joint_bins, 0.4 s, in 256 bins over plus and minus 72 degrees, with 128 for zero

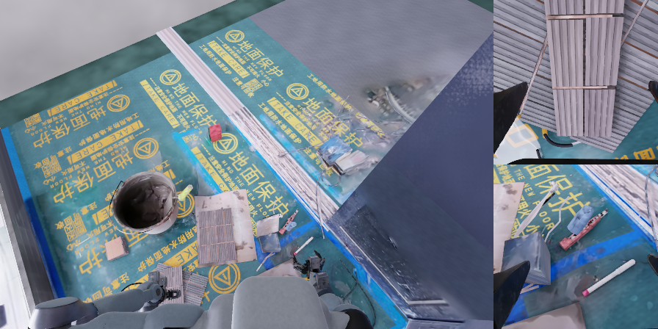R joints -115 71 28 122 13 -15 2, 288 -206 222, 78 14 -61, 16 -99 -2, 101. L joints 56 0 49 -109 -105 11 -23, 103 439 113, 0 1 -100, 17 -99 -1, 100. Camera 57 42 1520, 48 2 -88, 0 -100 -2

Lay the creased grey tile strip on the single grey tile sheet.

128 128 128 128 128 128 128 255 128 128 128 128 128 128 128 255
